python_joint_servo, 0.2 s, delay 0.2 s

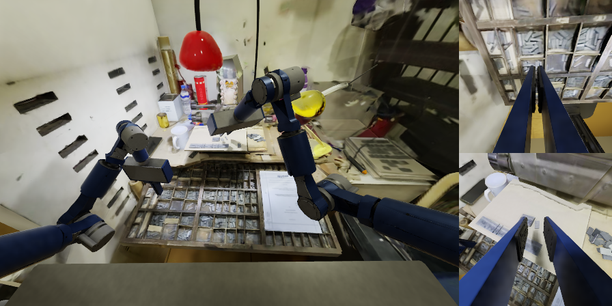R joints -36 115 70 -86 -3 101 8, 610 19 179, 62 28 -73, 40 -92 -2, 21. L joints -126 -86 124 -102 -29 128 -39, 496 295 -37, 0 0 -100, -12 -99 0, 2. Torso joints 385. Base. Head 0 42. Camera 113 -2 513, 75 0 -66, -1 -100 -1
right.servo_j([-0.624, 2.006, 1.216, -1.502, -0.049, 1.766, 0.143])
right.gripper.move(0.021)
left.servo_j([-2.203, -1.496, 2.170, -1.780, -0.509, 2.230, -0.680])
left.gripper.move(0.002)
torso.move(0.385)
base.move(0.000, 0.000, 0.000)
head.move(0.000, 0.732)

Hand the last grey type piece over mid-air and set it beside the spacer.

right.servo_j([-0.709, 1.996, 1.134, -1.641, -0.058, 1.758, 0.176])
right.gripper.move(0.022)
left.servo_j([-2.228, -1.547, 2.153, -1.810, -0.502, 2.313, -0.794])
left.gripper.move(0.000)
